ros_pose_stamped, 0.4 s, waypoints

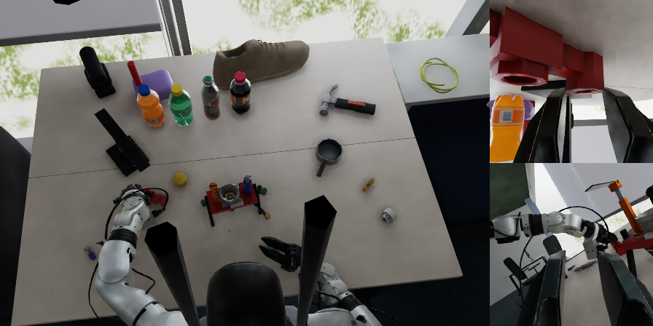R 213 -47 110, 41 83 37, 85 -20 -50, 24. L 416 305 33, 66 29 -70, -40 92 1, 27. Camera -27 12 1047, 44 -3 -90, -8 -100 -1
right_pose: {position: {x: 0.2126, y: -0.0474, z: 0.1095}, orientation: {x: -0.541, y: -0.152, z: -0.554, w: 0.614}}
right_gripper: {position: 0.0240}
left_pose: {position: {x: 0.4157, y: 0.3051, z: 0.0329}, orientation: {x: -0.187, y: 0.902, z: 0.082, w: 0.381}}
left_gripper: {position: 0.0267}

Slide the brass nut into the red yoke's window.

right_pose: {position: {x: 0.2126, y: -0.0474, z: 0.1094}, orientation: {x: -0.541, y: -0.153, z: -0.553, w: 0.615}}
right_gripper: {position: 0.0245}
left_pose: {position: {x: 0.3503, y: 0.2020, z: 0.1249}, orientation: {x: -0.017, y: 0.948, z: -0.007, w: 0.319}}
left_gripper: {position: 0.0000}
